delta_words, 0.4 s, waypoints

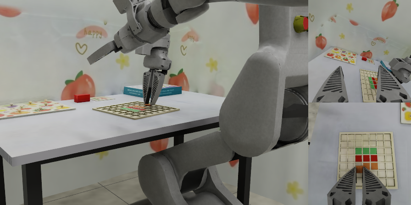R -13 198 1149, -15 98 -16, -73 0 69, 20. L -123 24 926, -54 34 77, 69 -34 64, 119. Camera 230, 0 18 98, 100 -1 0

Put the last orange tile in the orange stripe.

R left 3 down 1 near 9 tipaway 0 close 6
